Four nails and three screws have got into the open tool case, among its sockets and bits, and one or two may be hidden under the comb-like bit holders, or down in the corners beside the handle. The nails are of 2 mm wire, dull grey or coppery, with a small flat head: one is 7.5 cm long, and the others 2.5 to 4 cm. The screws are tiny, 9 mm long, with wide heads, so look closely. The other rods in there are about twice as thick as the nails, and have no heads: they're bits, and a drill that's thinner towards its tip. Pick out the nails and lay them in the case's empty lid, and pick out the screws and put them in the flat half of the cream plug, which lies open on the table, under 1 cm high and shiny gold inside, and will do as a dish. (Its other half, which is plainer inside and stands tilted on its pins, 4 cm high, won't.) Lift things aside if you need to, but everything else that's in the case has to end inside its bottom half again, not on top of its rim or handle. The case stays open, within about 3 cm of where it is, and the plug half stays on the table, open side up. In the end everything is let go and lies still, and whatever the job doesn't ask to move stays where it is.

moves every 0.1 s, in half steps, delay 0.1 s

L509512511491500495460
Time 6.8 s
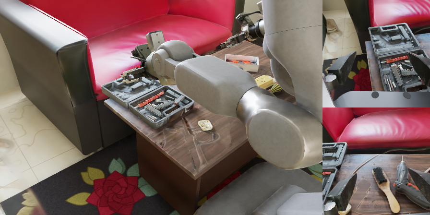C537 R563634530441557557569498573089e681578435 L479633467460556573588500548089e555583337

L518526522483498490460
L535544553470496481460
L551564570455496472460e148470556
L565596574433500466461e112448645
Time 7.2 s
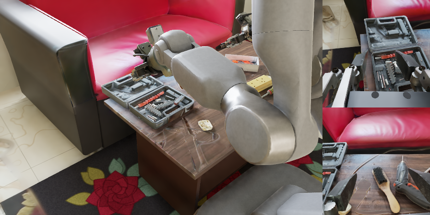C537 R563634530441557557569498573089e681578435 L483637476465567565585494552038e539585345

L579630571414500458473e155434738
L574654557395498456487e204410807
L563664550381498455500e261382862
L536654537384500463500e320360865
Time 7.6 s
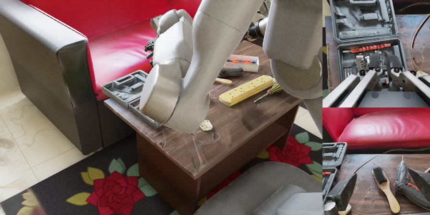C537 R563634530441557557569498573089e681578435 L503653492488588546584484552010e504580372

L505634532393498472500e374334864
L460602518419496492500e422354783
L417576510448492507500e464388692
L404534509479494516500e488442586
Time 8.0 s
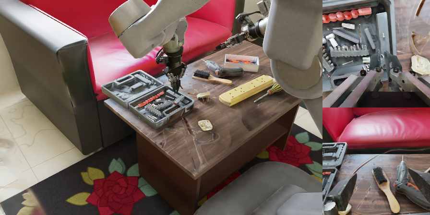C537 R563634530441557557569498573089e681578435 L509672498503600503583496556010e489567409

L457516492495498509500
hold
hold
hold
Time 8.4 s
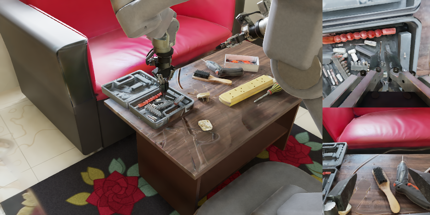C537 R563634530441557557569498573089e681578435 L504674497500600501582500557010e487562417

hold
L500508498
L498512496
L497514494
L502514498e492476521
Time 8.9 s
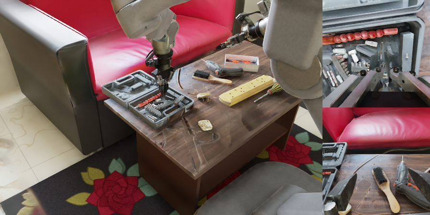C537 R563634530441557557569498573089e681578435 L503675497500600501583500556010e487562417

L502516500e491470527
L490510503
L492508503
L498506502
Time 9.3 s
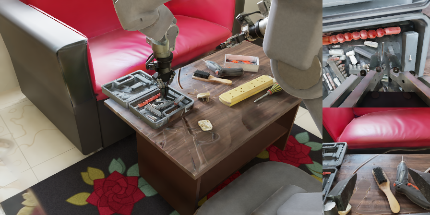C537 R563634530441557557569498573089e681578435 L503679496500600501582500557010e486558421

L500504502e496480518
L502506502e496476522
L494504503
L496504502
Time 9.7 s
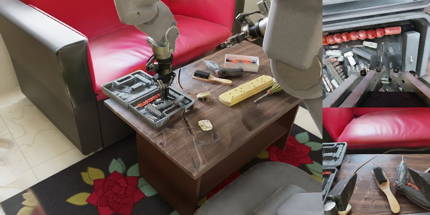C537 R563634530441557557569498573089e681578435 L504680496500600501582500557010e486556423

L498504502
L500500500
L500500500
L500498500
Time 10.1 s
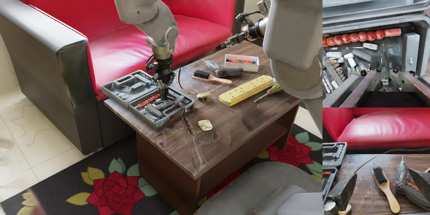C537 R563634530441557557569498573089e681578435 L504680497500600501582500557009e486556423

hold
L500502500
L498506500
L498506500500500500491
L500504498500500500491e499492506
L502504498e499492506
hold
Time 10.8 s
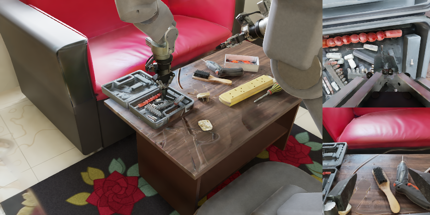C537 R563634530441557557569498573089e681578435 L503680497500600501582500557001e486555424

hold
hold
L502490498
L502478498
L498462502
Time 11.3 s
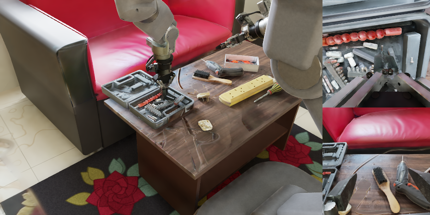C537 R563634530441557557569498573089e681578435 L504679496500600500583500556001e485554424

L499450506
L499454508e476462504
L501460508e481462508
L496478504
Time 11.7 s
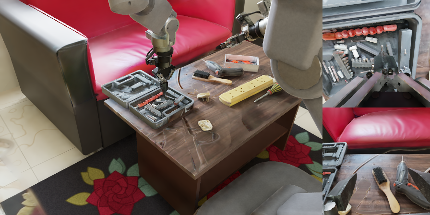C537 R563634530441557557569498573089e681578435 L504672496500600501582499557001e482550423

L496492502
hold
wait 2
L483498508502494502500
L467496513504488502500
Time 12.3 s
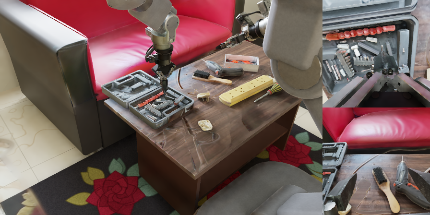C537 R563634530441557557569498573089e681578435 L503670496500600501582500557001e481548423

L432494523506474501500
L405492533510462503500
L381492541513456505500
L377494542512454503500
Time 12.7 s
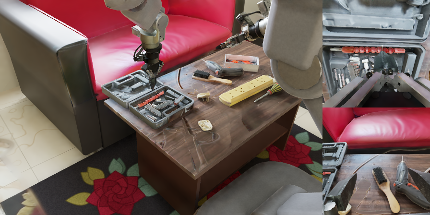C537 R563634530441557557569498573089e681578435 L490669501497600506570498572001e480547422

L377494542512454503500
L383496537513456505500
L410500531510464503500
L430506523508470501500
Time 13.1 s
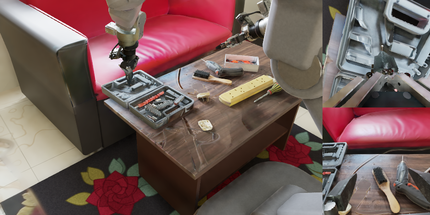C537 R563634530441557557569498573089e681578435 L465668510491599513543492590001e482549424

L457528514504482502500
L474548506502492500500
L492554499
L491548491
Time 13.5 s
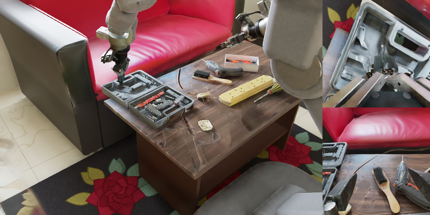C537 R563634530441557557569498573089e681578435 L459675513491598515536489593001e487552428

L493528493498498502514
L497514494498498502510
L498504498500498500507
hold
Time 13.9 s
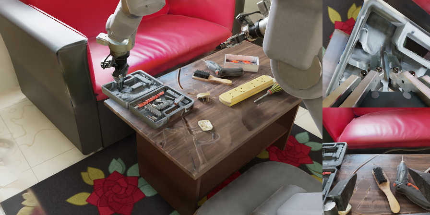C537 R563634530441557557569498573089e681578435 L458679512489598515535490593010e491554431

hold
L504502500
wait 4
L500482500500502500500
L500464500498504500500
L504446498498510500521
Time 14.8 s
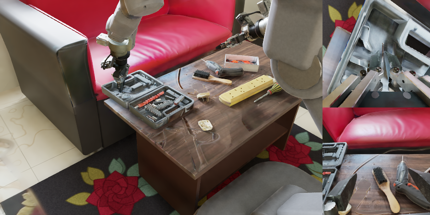C537 R563634530441557557569498573089e681578435 L459677510490599513535491593010e488552428

L514440497496514498521
L530460479496516496516
L545476470496516496505
L563492444494518497500
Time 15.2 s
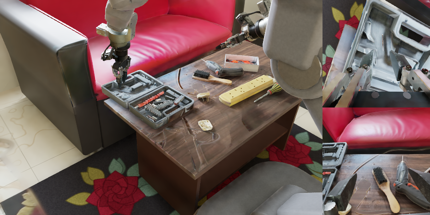C537 R563634530441557557569498573089e681578435 L462669507493599512543493590030e481548423

L578496432492522497500
L589498421492524497500
L597500417492524497500e478508438
L594502415489524495500e485512443
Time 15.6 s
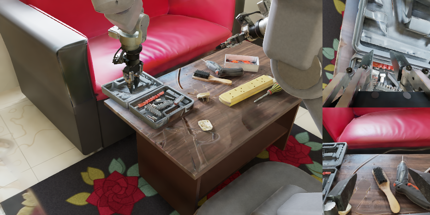C537 R563634530441557557569498573089e681578435 L476668493495600507555497584030e474547412

L593500425491522493500
L569500443494518497500
L550504451494516499500
L533516465496510498500
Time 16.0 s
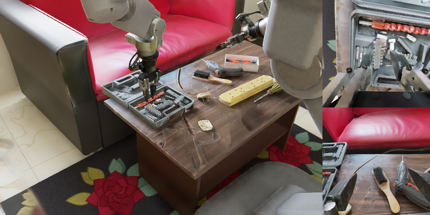C537 R563634530441557557569498573089e681578435 L493668479499600501567499574030e472548403

L520524476
L509518485
L501508492
hold
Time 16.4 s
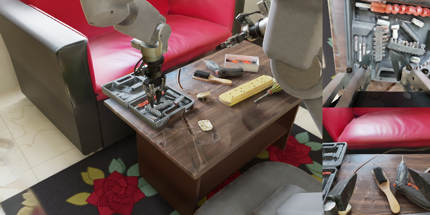C537 R563634530441557557569498573089e681578435 L495671476500600500568500573030e472550402

hold
L499516492
L501530486
L503538486
L501536492
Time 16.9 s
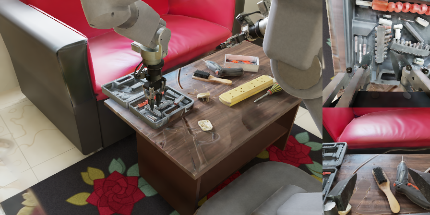C537 R563634530441557557569498573089e681578435 L496675474500600501568500573030e473551402

L500522498500502502482
L498510496498502502482
L500502498498500500486
L500500498500500500488
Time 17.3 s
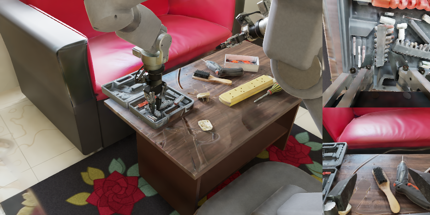C537 R563634530441557557569498573089e681578435 L496678474499600501569500573025e474552403

L500500498500500500488
L500502498500500500488
L500492498
L500482498
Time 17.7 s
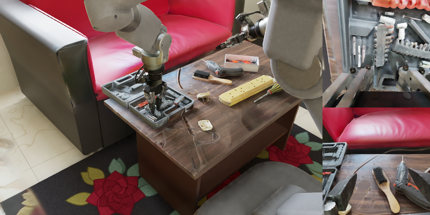C537 R563634530441557557569498573089e681578435 L496678474500600500568500573025e474552403

L498474500
L497472506
L497480508
L497490508
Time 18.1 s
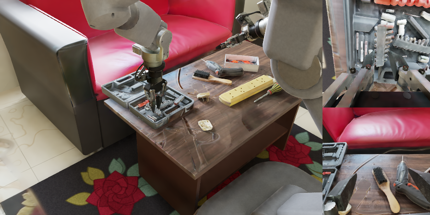C537 R563634530441557557569498573089e681578435 L496675473500600500569500573025e473551402

L496494504
L496494504
L496496504
L496496504
L496496504
L498498502
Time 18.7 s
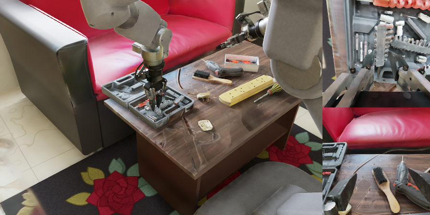C537 R563634530441557557569498573089e681578435 L496674474500600500569500573025e473550402

hold
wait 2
L489500493
L478500484500504500490
L472502481500506500490
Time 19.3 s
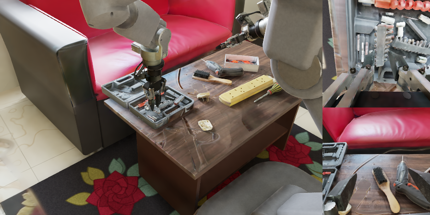C537 R563634530441557557569498573089e681578435 L494673473500600501569500573025e472550401

L474506480500506500490
L485516485
L491524489
L499518492498500500514
